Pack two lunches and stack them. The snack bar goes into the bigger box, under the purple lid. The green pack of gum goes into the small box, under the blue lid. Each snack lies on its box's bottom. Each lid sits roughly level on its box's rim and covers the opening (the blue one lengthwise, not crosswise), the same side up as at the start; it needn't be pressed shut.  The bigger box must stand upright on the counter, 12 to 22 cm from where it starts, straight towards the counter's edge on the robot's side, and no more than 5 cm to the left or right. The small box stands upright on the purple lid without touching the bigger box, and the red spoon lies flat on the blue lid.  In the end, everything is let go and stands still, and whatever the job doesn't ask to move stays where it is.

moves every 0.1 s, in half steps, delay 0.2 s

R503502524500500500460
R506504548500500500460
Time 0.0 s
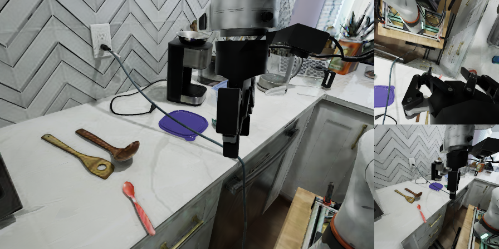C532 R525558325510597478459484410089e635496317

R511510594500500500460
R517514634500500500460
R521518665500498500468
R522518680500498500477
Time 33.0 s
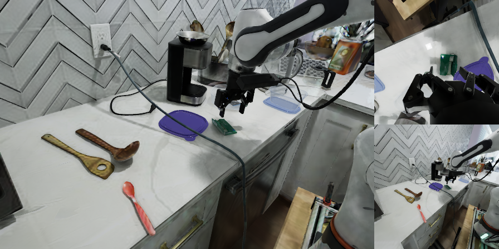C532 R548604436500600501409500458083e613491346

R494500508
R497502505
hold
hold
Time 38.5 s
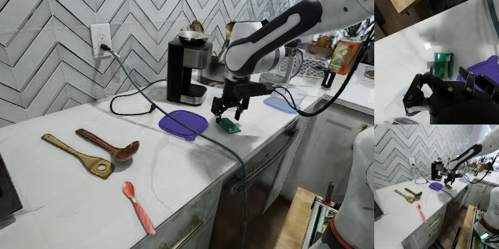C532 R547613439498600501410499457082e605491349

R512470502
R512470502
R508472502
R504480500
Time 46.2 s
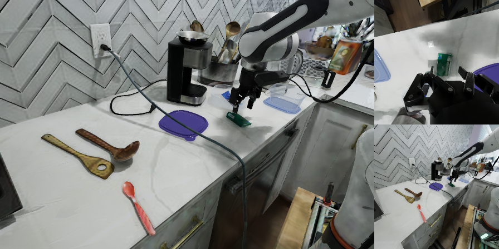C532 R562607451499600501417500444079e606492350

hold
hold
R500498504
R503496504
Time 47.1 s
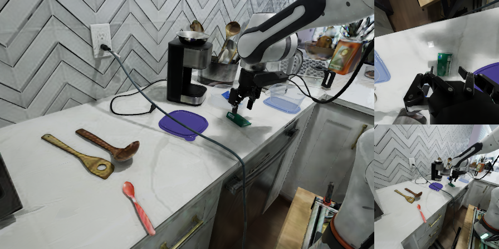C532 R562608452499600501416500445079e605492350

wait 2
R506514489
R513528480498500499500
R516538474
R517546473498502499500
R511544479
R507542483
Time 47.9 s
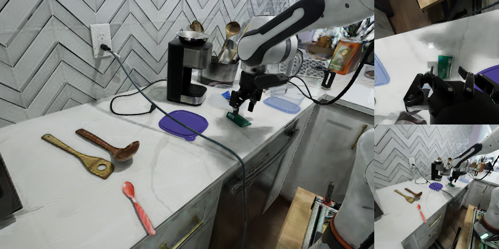C532 R564611450500600499416500445079e604492351

R503540490
R499538493
R500528496
R499518497
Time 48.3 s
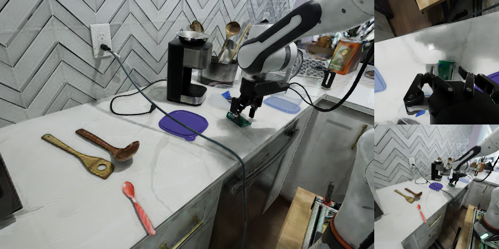C532 R564617448501600499415500447079e602492351

R499510497
R499506497
R499504497501496503460
R499504497501496503460
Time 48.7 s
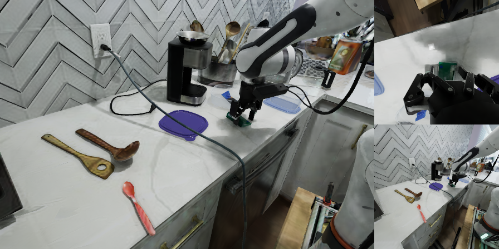C532 R565618448502600499415501447077e601492352

R499504497501496503460
R500504496501498503460
R503506495500500500460
R502508492500500500460
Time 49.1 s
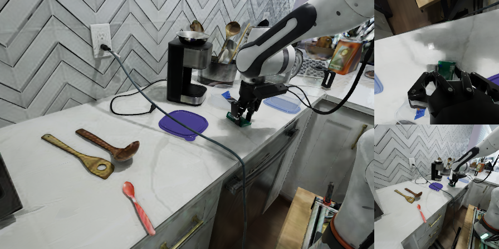C532 R564617449500600500416500446050e601492352

R502510492500500500460
R502510492500500500460
R503510490
R503510490
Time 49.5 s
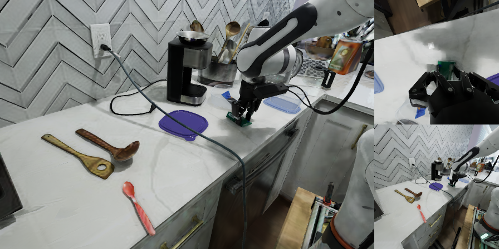C532 R564617449500600500416500446050e602492352

R503508490
R503510490
R503510490
R503510490
R503510490
R503510490
R503510490
R503498490
R503486490
R503486490
R503486490
R502486492
R504486493
R501486494
R501488494
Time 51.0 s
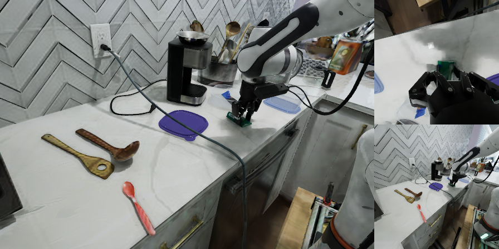C532 R564617448500600501416500445050e603492351

R501492494
R500496496
hold
hold
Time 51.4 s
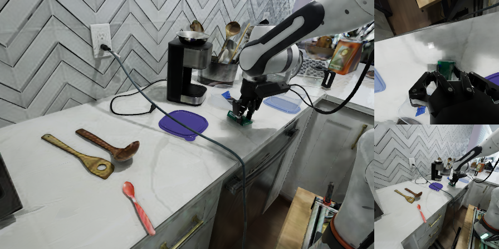C532 R565615448500600500416500446050e605492350

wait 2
R501502503
R501502503
R501502503
R501502503
R501502503
R501478503
R501454503
R519416519500498500490
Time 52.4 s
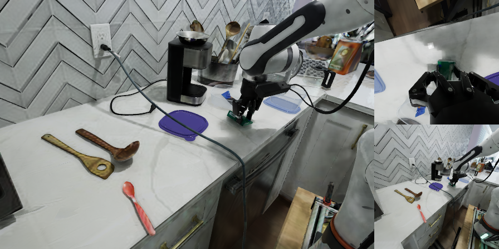C532 R565615447501600500416501446050e606492350

R537386533499496502490
R577382559500492504490
R607394580500486504490
R629418594500482504490
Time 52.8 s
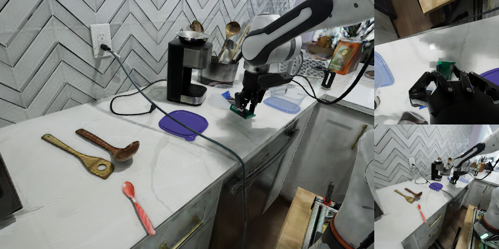C532 R569604451502600500416502445050e609491349

R639438601499480502490
R635460608499478502490
R631476615499478502490
R632492622499478497490
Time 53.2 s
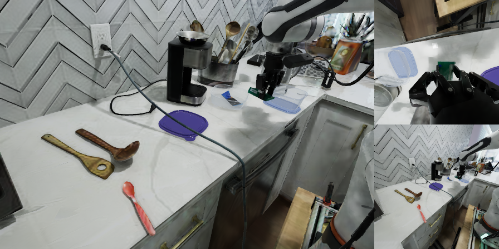C532 R590592464500600500420500439050e609492351

R635504629498478495490
R629510628499478493490
R622514624499478493490
R592514603499480493490
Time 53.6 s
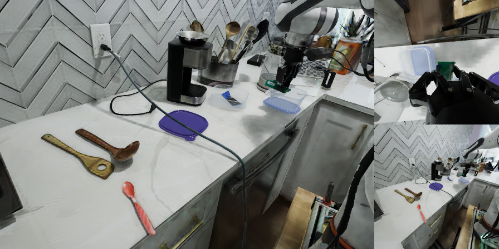C532 R613590480498600500426499433050e597497364

R568512586500482496490
R533506561501486498490
R509498543501490503490
R496494529503492504490
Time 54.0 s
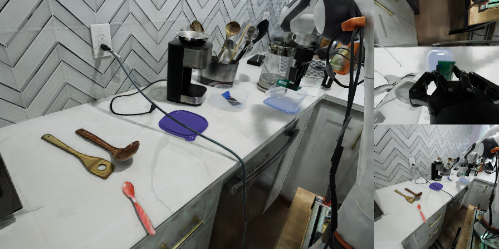C532 R625593489502600499430501429050e591503375

R490492524503494506490
R491492520503494506490
R492494519503494506490
R497496514503496504490
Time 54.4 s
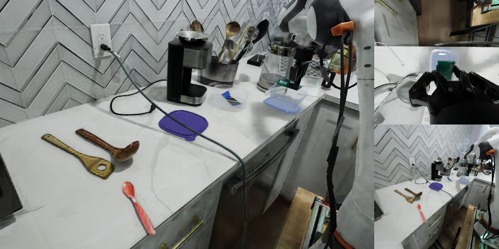C532 R624592491502600499431500428050e591506378

R497500510
R497502505
hold
hold
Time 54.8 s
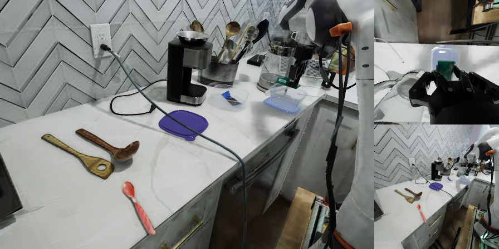C532 R624592493501600500432500427050e591506379

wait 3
R505520496
R509544491
R508570493
R509588496
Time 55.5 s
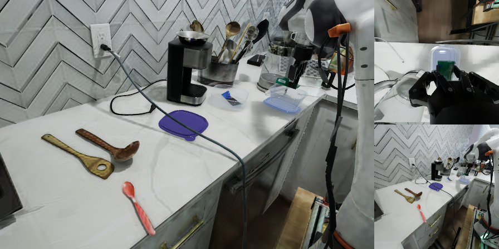C532 R624594492500600499432499427050e590507380

R506586501
R505578503
R504560505
R503548504505500498490
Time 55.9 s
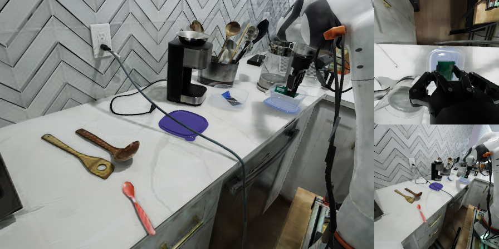C532 R625605492500600497432498427050e589509382

R503530504507500499490
R503516504507500499490
R503510504507500499514
R504506502505500498509
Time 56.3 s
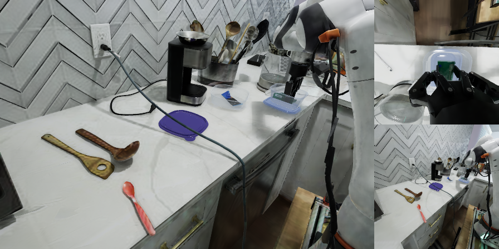C532 R625610492500600497432498427050e588511383

R504508502504500500509
R503508499
R500510496
R500508496
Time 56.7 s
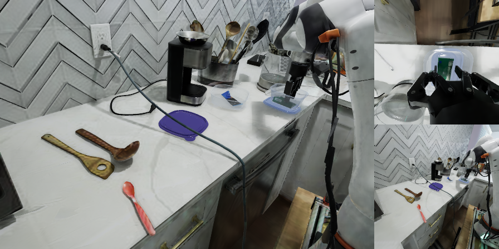C532 R625610493501600498432499427059e589510383

R498506495
R497506494
R497506494
R498506495
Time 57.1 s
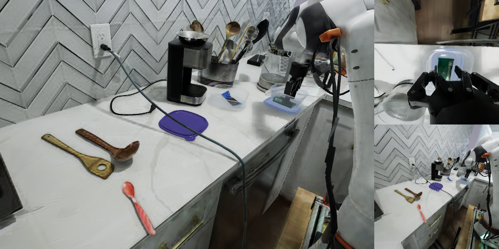C532 R626610493501600500432500427059e589510383

R498506495
R498506495
R498506495
R498506495
R498506495
R498482495
R498458495
R488420493497506501473
R475382491497512501473
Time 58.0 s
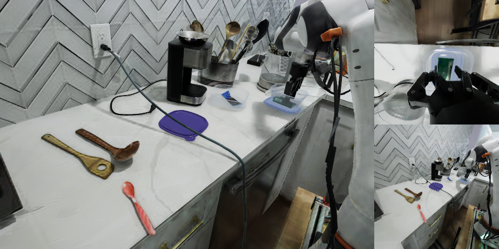C532 R625610493500600501432500427059e589509382

R434384488495536504477
R400398483495558509486
R383434481493574510500
R382464480490582510500
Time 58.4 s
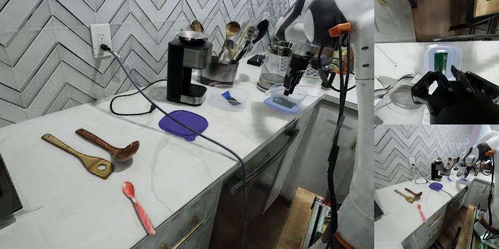C532 R617599492495600501423497436032e590506378

R389484479490586510500
R391492478491588513500
R394492482492590514500
R394490487494590515500
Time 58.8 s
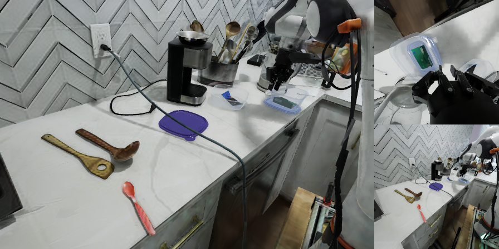C532 R596598489488599500404488476032e587504373

R402488489497584514500
R410486491498578512500
R431484493499564511500
R448482495498550508500
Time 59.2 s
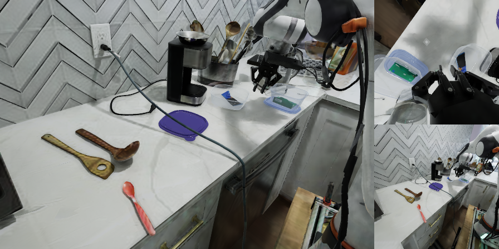C532 R582600488483598503402482512032e585503370

R473478499499534506500
R491476504501520503500
R501474507502512501500
R503474506502508501500
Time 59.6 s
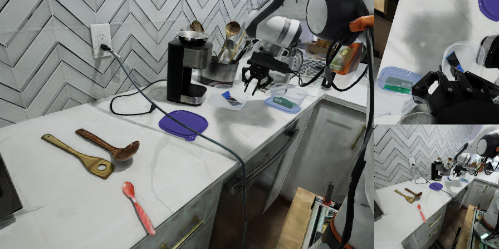C532 R575601486480598505407480529032e584502367

R501474507502508501500
R501474507502506501500
R499478506
R497484505
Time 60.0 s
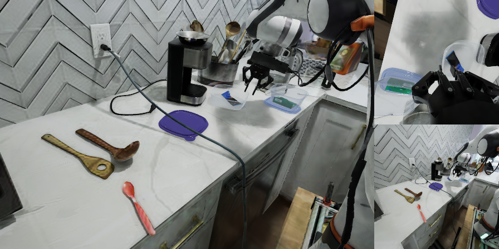C532 R576600486480598506407479532032e584501367

R498490504
R501496503
hold
hold
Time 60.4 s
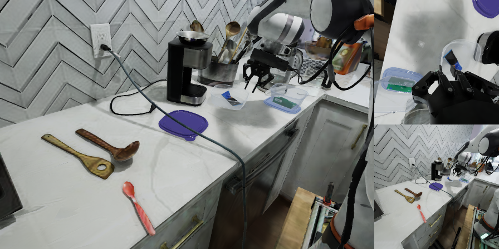C532 R575598487479598507408478533032e584501366

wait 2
R502518496498504499500
R502536492498508499500
R502548492498510499500
R501556494499508497500
R498556499503506499500
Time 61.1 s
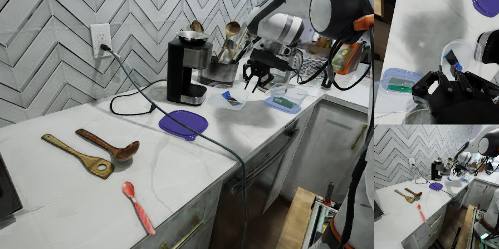C532 R576600486480598506409479535032e584501367

R496552503
R495540504
R498526504
R499516506
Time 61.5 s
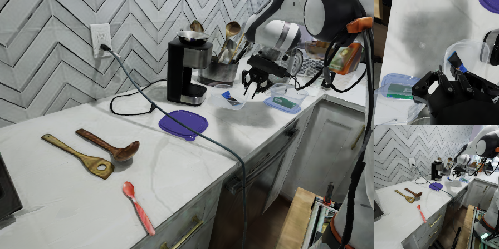C532 R576606485481598506409480538032e582502367

R499512506
R500510504504500502468
R500510504504500502468
R501510503504498502471
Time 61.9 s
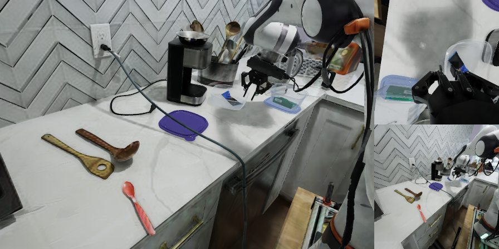C532 R575607486481598507410480538029e581503368

R501508503502498501481
R500504500502498501491
R501502498500498500495
R501486498500498500495
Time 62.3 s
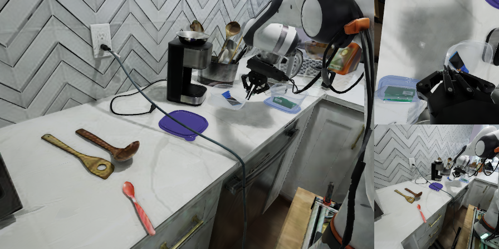C532 R575608486480598508410479538005e582503368

R501470498500498500495
R501470498
R501472498
R501474498
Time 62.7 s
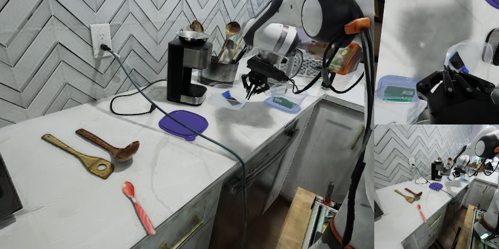C532 R575607486480598508410479537005e582502368

R502478496
R502480496
R502480496
R502480496
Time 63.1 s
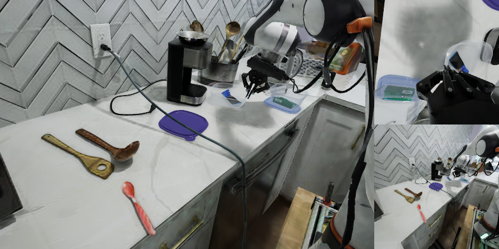C532 R575606486480598508410478537005e582502367

R500484496
R498492495
R499498493
R500502496
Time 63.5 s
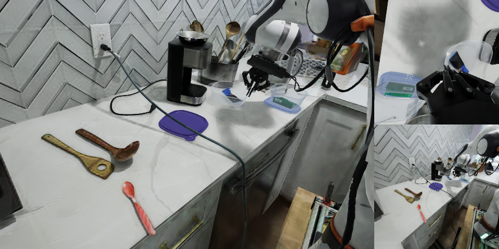C532 R575604487480598509409478536005e583501367

hold
hold
hold
hold
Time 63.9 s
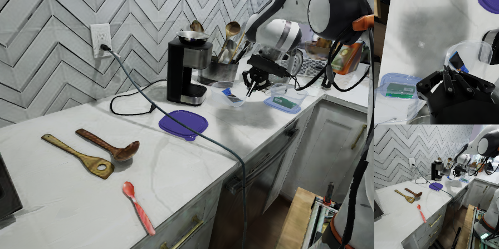C532 R575604486480598508409478537005e584501367

hold
R515502485501506498495
R529502468501510498495
R552504432500516500495
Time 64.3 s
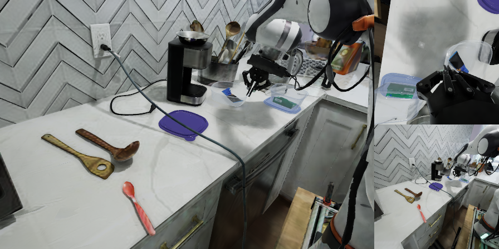C532 R576604485481598508410480538005e585500365

R567502404503522504495
R574500383505524507495
R568500368504526514495
R547500369505522521495
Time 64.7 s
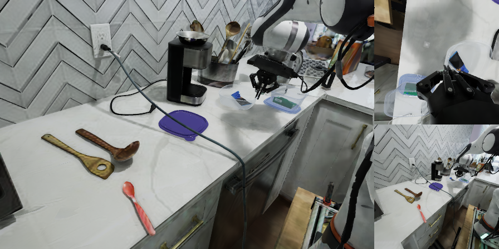C532 R589604478490599508413488547005e593497359

R531498378507518524495
R517494400511514522495
R509492419511512517495
R498498444513508514495
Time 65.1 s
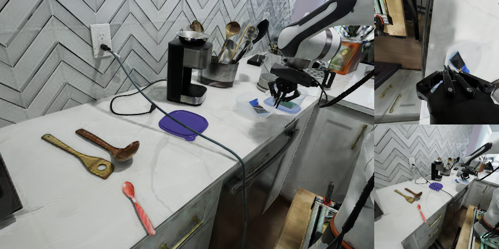C532 R602605459488599508420486559005e619492346

R492506464510506510495
R487516482510502507495
R486524492509500505495
R485518499509500505495
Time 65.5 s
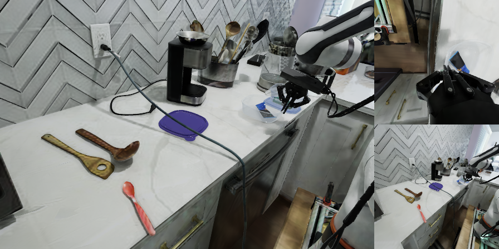C532 R603606453485598509423483562005e628493339

R487512502507500504495
R490508502507500504495
R491508500505500503495
R491508500505500503521
